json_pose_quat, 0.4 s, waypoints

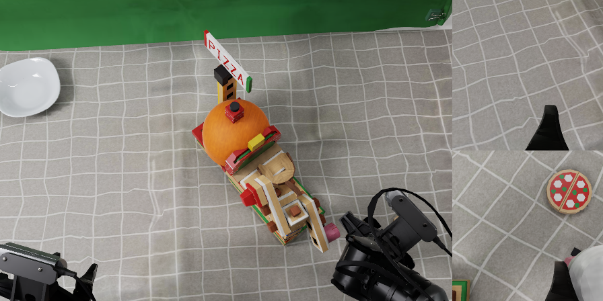R 255 -221 98, 28 -42 -86, -82 -57 1, 45. L 241 249 172, 67 -24 -70, -34 -94 0, 50. Camera 94 41 929, 38 -3 -92, -7 -100 0
{"right": {"position": [0.255, -0.221, 0.098], "rotation": [0.125, 0.855, -0.449, 0.230], "gripper": 0.045}, "left": {"position": [0.241, 0.249, 0.172], "rotation": [0.065, 0.909, -0.161, 0.379], "gripper": 0.050}}

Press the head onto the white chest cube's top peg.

{"right": {"position": [0.251, -0.186, 0.155], "rotation": [0.061, 0.946, -0.242, 0.208], "gripper": 0.032}, "left": {"rotation": [0.066, 0.909, -0.161, 0.380]}}
